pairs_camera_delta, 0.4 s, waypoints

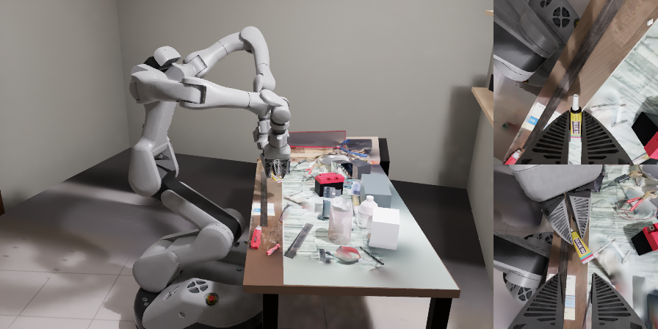R 118 42 1859, -1 73 69, 100 1 1, 54. L 114 42 1968, 15 99 7, 87 -16 46, 19. Camera 815, 0 -94 -34

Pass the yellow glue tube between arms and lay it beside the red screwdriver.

R: position x=-1 y=-6 z=+15 rotation rx=+1.0 ry=-4.0 rz=-1.9 grip=+1 | L: position x=-2 y=-2 z=-15 rotation rx=+0.0 ry=+11.0 rz=+3.7 grip=-19
